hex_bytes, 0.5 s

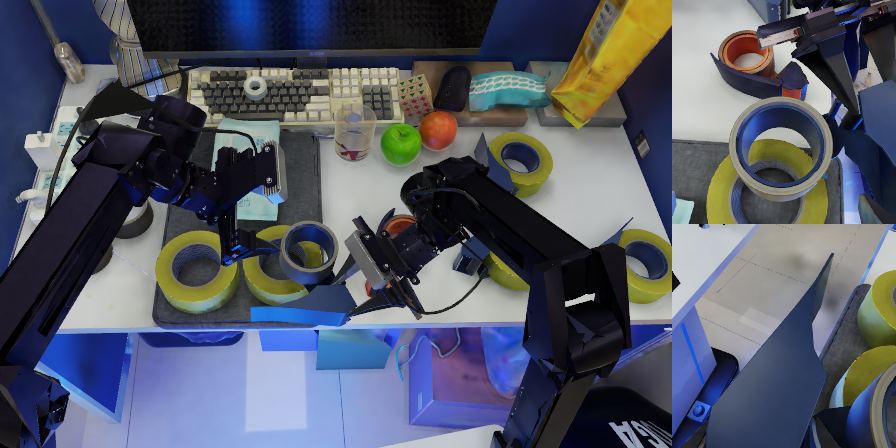R 58 714 305, -76 49 -43, -51 -6 86, 43. L -53 638 384, 72 69 8, 11 1 -99, 87. Camera 858, 5 86 51, 100 -6 0

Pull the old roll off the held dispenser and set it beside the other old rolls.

80D7FD81C8257FA7FAFFF8077EF80A80A8027FE015
